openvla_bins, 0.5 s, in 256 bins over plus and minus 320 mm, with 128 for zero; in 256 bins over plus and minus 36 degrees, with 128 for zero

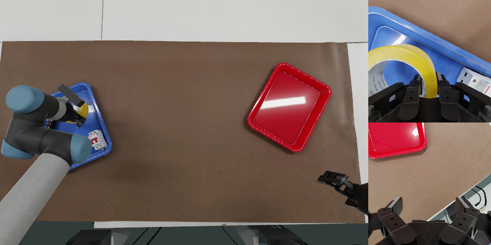R 415 187 548, 0 15 99, 76 64 -10, 85. L -424 -22 811, 0 14 99, 76 64 -9, 20. Camera 876, 0 -13 -99

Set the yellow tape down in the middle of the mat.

128 128 128 128 128 128 255 128 128 128 128 128 128 0
